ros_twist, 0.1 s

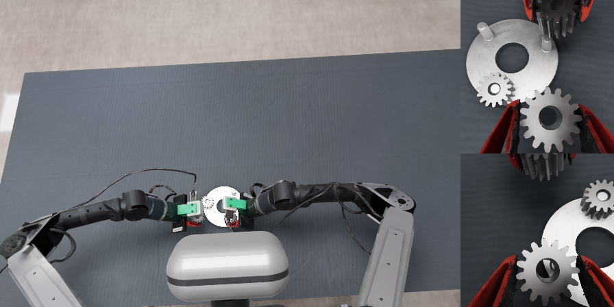R 329 -16 79, -2 65 -76, 98 -13 -14, 42. L 340 92 83, -2 -65 -76, -100 3 0, 42. Camera 75 -12 1193, 39 -1 -92, -7 -100 -2

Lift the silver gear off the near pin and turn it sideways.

right_twist: {linear: {x: -0.049, y: -0.064, z: 0.027}, angular: {x: 0.15, y: 1.33, z: -0.96}}
right_gripper: {position: 0.026}
left_twist: {linear: {x: 0.000, y: 0.000, z: 0.000}, angular: {x: 0.00, y: 0.00, z: 0.00}}
left_gripper: {position: 0.026}
